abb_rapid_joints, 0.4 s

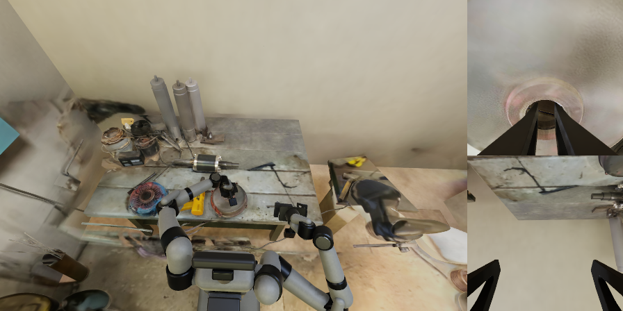R joints 52 72 127 -141 6 -67 -69, 278 -264 368, 79 -3 -62, 4 100 1, 89. L joints -56 24 -65 -83 -34 -21 -77, 461 17 74, 0 2 -100, -33 94 2, 16. Camera -118 -27 1218, 62 1 -79, 3 -100 1
T_ROB_R: MoveAbsJ [52.4,71.9,127.4,-140.9,5.7,-66.6,-69.2], vmax, fine, tool0;
T_ROB_R: g_MoveTo 89.4;
T_ROB_L: MoveAbsJ [-55.9,24.4,-64.6,-82.9,-34.1,-21.2,-77.1], vmax, fine, tool0;
T_ROB_L: g_MoveTo 16.1;

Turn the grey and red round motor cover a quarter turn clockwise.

T_ROB_L: MoveAbsJ [-56.1,19.8,-61.1,-74.0,-39.9,-43.9,-73.9], vmax, fine, tool0;
T_ROB_L: g_MoveTo 42.0;
